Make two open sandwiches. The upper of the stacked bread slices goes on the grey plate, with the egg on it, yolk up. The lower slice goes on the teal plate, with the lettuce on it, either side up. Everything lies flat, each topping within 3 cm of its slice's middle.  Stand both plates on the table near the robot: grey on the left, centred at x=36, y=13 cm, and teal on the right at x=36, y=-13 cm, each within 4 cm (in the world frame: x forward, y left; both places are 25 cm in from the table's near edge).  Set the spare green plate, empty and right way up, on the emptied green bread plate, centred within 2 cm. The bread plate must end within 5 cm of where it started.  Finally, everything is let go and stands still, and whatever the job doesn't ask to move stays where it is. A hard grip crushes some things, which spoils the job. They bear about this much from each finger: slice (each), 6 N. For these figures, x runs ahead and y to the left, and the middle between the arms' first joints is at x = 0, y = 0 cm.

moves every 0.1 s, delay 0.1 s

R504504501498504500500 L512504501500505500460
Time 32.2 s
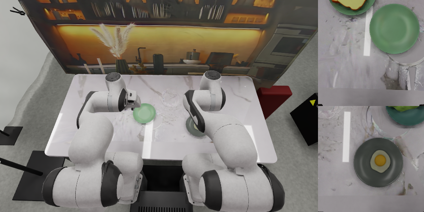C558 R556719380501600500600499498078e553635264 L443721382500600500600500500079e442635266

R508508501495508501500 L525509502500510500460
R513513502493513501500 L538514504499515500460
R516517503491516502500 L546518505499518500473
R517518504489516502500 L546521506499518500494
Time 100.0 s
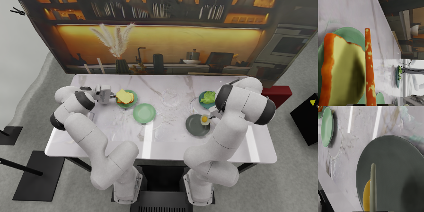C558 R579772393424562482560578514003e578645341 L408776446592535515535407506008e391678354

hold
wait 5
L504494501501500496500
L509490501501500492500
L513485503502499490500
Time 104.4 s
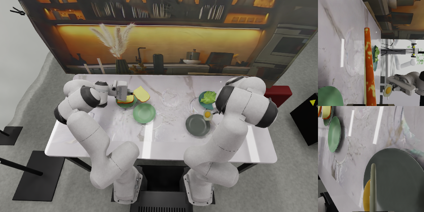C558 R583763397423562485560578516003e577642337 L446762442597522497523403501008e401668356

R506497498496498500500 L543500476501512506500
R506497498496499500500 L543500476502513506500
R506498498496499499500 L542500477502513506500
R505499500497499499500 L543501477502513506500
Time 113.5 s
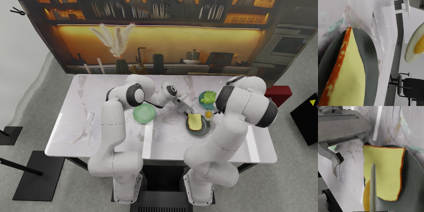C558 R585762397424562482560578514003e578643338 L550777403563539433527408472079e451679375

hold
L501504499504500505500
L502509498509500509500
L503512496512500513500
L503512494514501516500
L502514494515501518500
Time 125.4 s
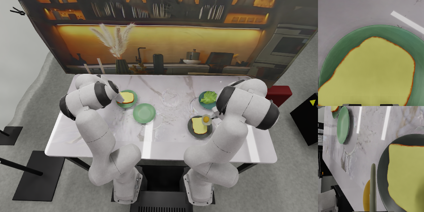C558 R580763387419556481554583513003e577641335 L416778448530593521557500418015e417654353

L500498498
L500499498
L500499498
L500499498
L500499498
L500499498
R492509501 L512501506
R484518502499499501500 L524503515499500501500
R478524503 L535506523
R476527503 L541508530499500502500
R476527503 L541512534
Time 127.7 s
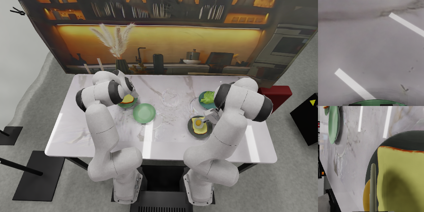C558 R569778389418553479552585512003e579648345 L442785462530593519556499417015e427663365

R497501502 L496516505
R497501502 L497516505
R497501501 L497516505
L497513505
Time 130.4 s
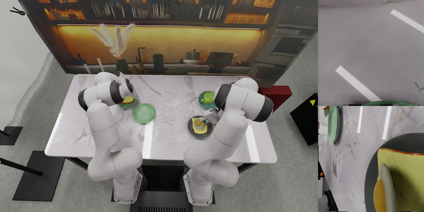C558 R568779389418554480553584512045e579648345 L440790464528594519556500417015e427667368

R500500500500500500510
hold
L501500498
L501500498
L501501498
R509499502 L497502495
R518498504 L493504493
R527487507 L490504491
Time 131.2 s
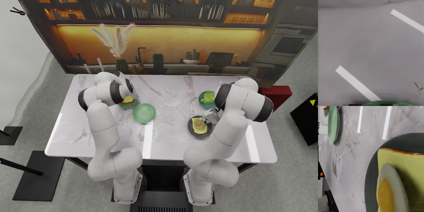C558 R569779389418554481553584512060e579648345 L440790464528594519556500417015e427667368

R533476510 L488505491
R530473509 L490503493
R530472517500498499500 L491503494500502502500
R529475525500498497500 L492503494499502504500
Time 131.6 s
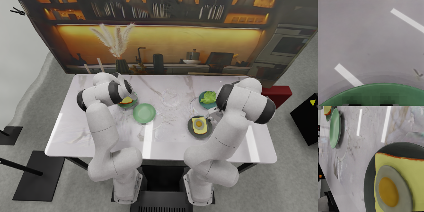C558 R576774392418555483554583514060e580647343 L437792461528594518558498418015e425667367

R529477531500498496500 L492503494498502505500
R530484536500499495500 L493503494496501508500
R531491539499499494500 L494502495494501510500
R532496540499499494500 L496501495492501511500
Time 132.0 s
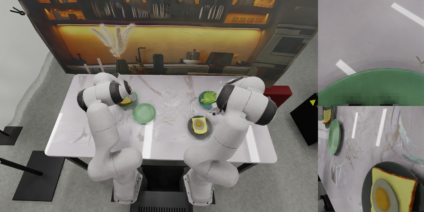C558 R584767401421560487558580517060e580646341 L435793460523596516557500418015e427667367

R525502531498498496500 L498500496493501509500
R526507532498498496500 L497500497493500509500
R527509535498499495500 L496500498492500510500
R530509540499499494500 L495500499491500511500
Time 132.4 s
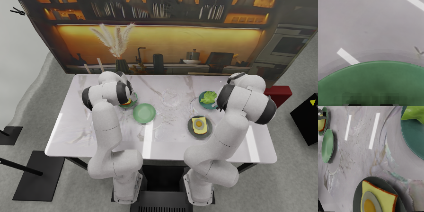C558 R590764410425565489563575519060e581648343 L434793458513599510556501417015e433666368

R526509533499499495500 L496500501493500508500
R527510535499499495500 L496500501494500507500
R528511538499499494500 L494500500495501506500
R532511543500499493500 L492500499495501506500
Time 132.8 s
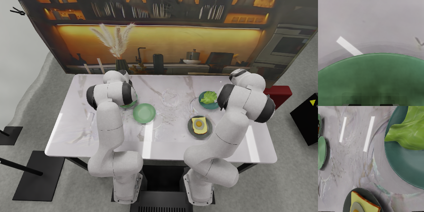C558 R597764420428569492566572521060e583652347 L433793457505600504557501418015e438665368

R526511535499499494500 L494500500496501505500
R527512536499499493500 L499491504497500503500
R528514538499499493500 L505483507
R526514536499500493500 L506480508
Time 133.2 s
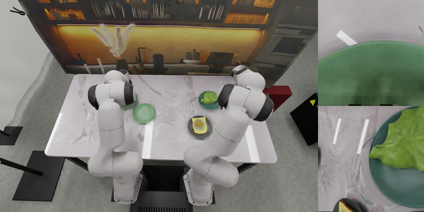C558 R604764429432573495570568522060e585656351 L431793456500600501557501418015e440665368

R525517536499500493500 L505469505497498500500
R525520534499499493500 L502460502496494499500
R519519527498499494500 L500467500497495499500
R516519523498499495500 L495475495496489497500
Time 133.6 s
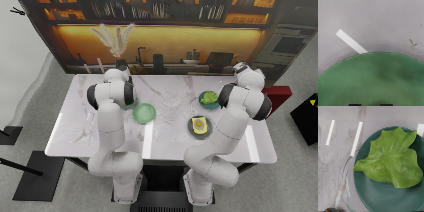C558 R610766438435576497574564524060e587662354 L432784457501600500559499420015e440661365

R514518520498499496500 L491486488494484495500
R512515515498499496500 L489493483493479493500
R510512511497499497500 L487495480493476491500
R508510508497499497500 L487494480493475490500
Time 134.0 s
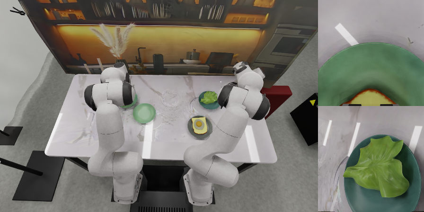C558 R612768442437577498575562524060e589666357 L429779455504600495571494430015e439658363

R507509506497499497500 L487491480494475489500
R506509505497499497500 L488490481495475489500
R506509504496499497500 L489489481496475489500
R504508504497500498500 L490489481496475488500
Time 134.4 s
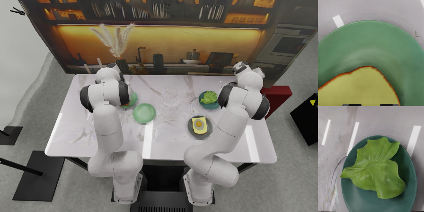C558 R613769443438578498575561524060e589667357 L423778449514599492586484452015e435656361

R503505503 L491489480496475488500
R501502502 L491489481497475488500
L491489481498474488500
R500497499 L491489482499474488500
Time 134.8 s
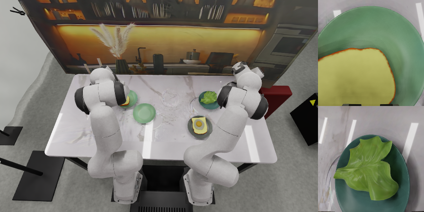C558 R614772444439579496577560523060e589669359 L418775444525597493594474476015e432653357

R500497498 L491489482500475487500
R499497497 L490488482501475487500
R499498498 L490488482501475487500
R499499498 L491488483502475488500
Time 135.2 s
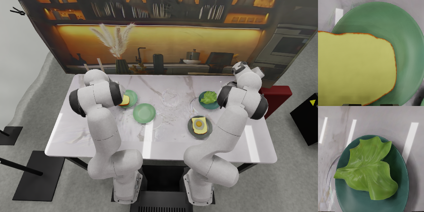C558 R614771444439579496576560523060e589669359 L412773439535594500594465502015e429650353

R499499498 L491488484503475488500
R499499499 L491488485504475488500
R499499499 L491488486505476490500
R499499499 L495491491504482493500
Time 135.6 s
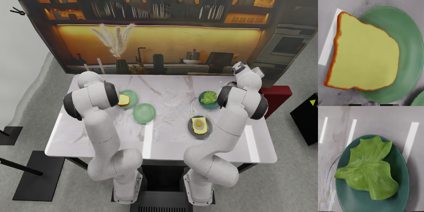C558 R614771444439579496576561523060e589669359 L408771433544589511585454525015e426647349

R499499499 L496492493504485494500
R499499499 L498493496505486495500
R499499499 L498494498505487496500
R499499499 L498495499504490497500
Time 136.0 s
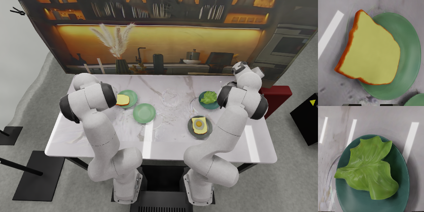C558 R614771444439579496576561523060e589669359 L405769430548586519577449537015e425644345

R499499499 L498495499504491498500
R499499499 L497494500505491498500
R499499499 L497495501505491498500
L498495501504492498500
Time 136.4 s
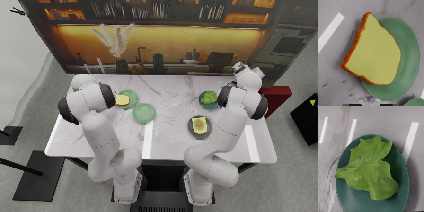C558 R614771444439579496576561523060e589669359 L403768428548584525572446543015e425643343

L498496501504493498500
L499496502504495499500
L500497504504496499500
L501497505504498500500
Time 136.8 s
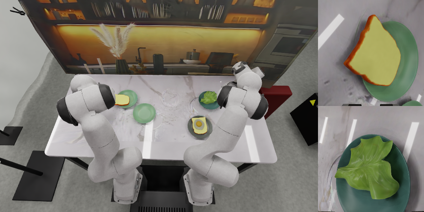C558 R614771444439579496576561523060e589669359 L402767427548583528569444547015e424642342

L501498506504498500500
L501498506503499501500
L501498505503499501500
L501498504503500501500
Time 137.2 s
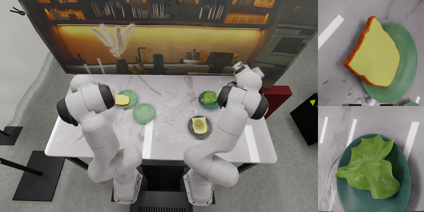C558 R614771443439579495576561523060e589669359 L403767427548583530568444547015e424642342

L500499502
hold
hold
hold
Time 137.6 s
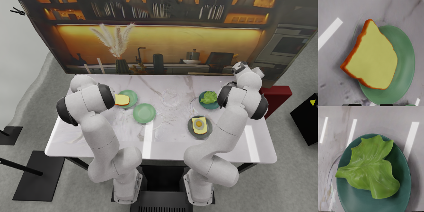C558 R614771443439579495576561523060e589669359 L403767428547582531568443546015e424642342

hold
hold
hold
R496510508500500500460 L495512507503500495540
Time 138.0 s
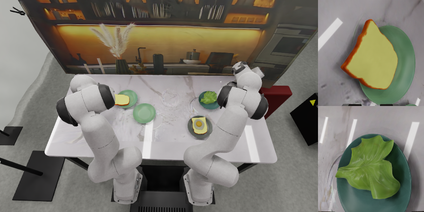C558 R614771443439579495576561523060e589669359 L403767428547582532568443546015e424642342

R492519516500501500460 L490524514506500491540
R489528522500502500474 L487537519507500488540
R489534527 L486547525508501486527
R493530525500503499510 L488541524506501488515
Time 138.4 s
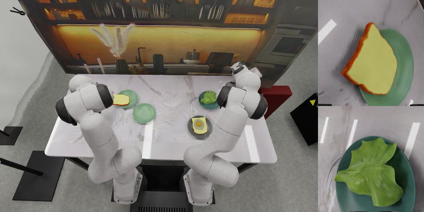C558 R611774445438578496576561523014e589670360 L401771429551577537564437543069e421645345

R495526524 L496538524504502491500
R497522523 L504534523502502494500
R497519519 L509526521502502496500
R495519516 L510521519501502497500
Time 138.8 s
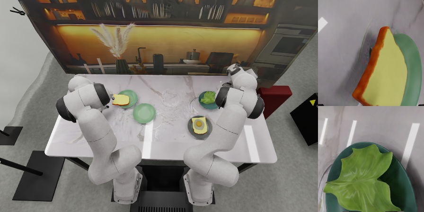C558 R608780449438579496576561522018e589675363 L400781433557573539560431541077e415653352

R494520513 L508514517
R492520511 L507510516
R492520510 L508508516
R492519509 L509508516
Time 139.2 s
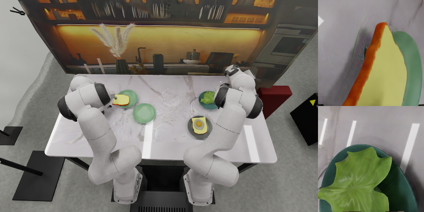C558 R606784450438579496576561522018e589677364 L404784436559571539559430540077e414656354

R495515508 L510508516
R498512508 L510509516
R500509507 L509509515
R500507507 L508509515
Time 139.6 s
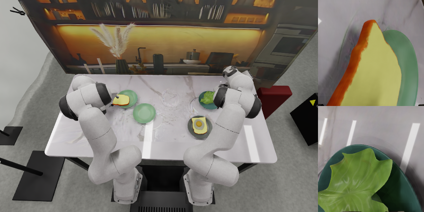C558 R604786451438579496576561522018e588679365 L407784438559571539559429539077e415656355

R500507507 L504506512501499496500
R500507507 L501502509503499493500
R500507506 L498499507505499490500
R501505506 L497496505507500488500
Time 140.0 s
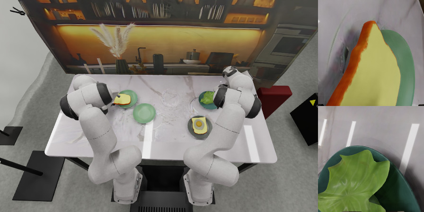C558 R604787451438579497576561522018e588679365 L409783440560569541557428538077e415656355

R502503505 L496494505508501487500
R502501503 L496494505509501486500
R502500501 L498497505507501489500
L500498507506501490500
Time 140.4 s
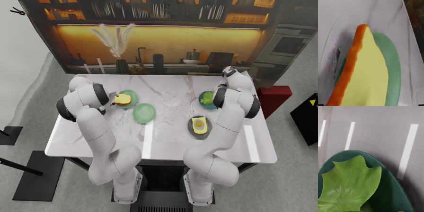C558 R604788453439579498577560521018e588681366 L408780440566560546549420534077e412657354

L502497508506502489500
L503498508506502490500
L502497508506502490500
L502497508506501490500
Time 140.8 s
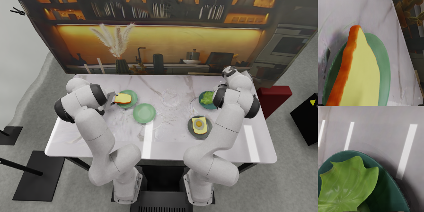C558 R605788453439579498577560521018e588681366 L409778440570552548543415530077e410657353

L501499507505501491500
L500501507504501494500
L499503506502502495500
L499504506502502496500
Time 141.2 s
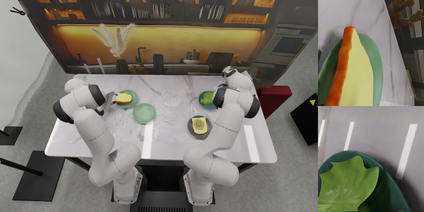C558 R605788453439579498577560521018e588681366 L409777441572547550539412527077e409658353

L500504506502502496500
L499504505501502496500
L499505504501501497500
L498504502
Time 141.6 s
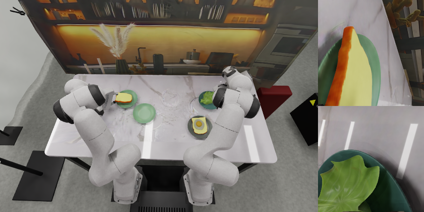C558 R605788453439579497577560521018e588681366 L410777442574545550537411525077e408659353

L499503501
hold
hold
L500498499
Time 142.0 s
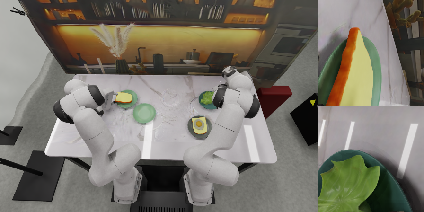C558 R604788453439579497577560521018e588681366 L409778442575543550536410525077e407661354

L500498498
L501498498
L501498498
L501498498
L501498498
L501498498
R500499500500500501495 L501499498
R500499500500500501495 L501499498
R500499500500500500495 L501499498
R501500500 L501499497
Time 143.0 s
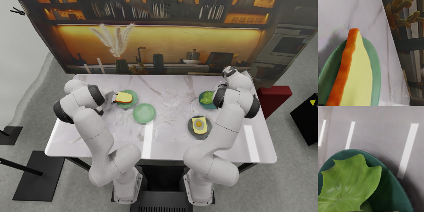C558 R604788453438579497577561521010e588681366 L409778443575543551536410524077e407660354

L501500497
R501501500500500500507 L501500498
hold
hold
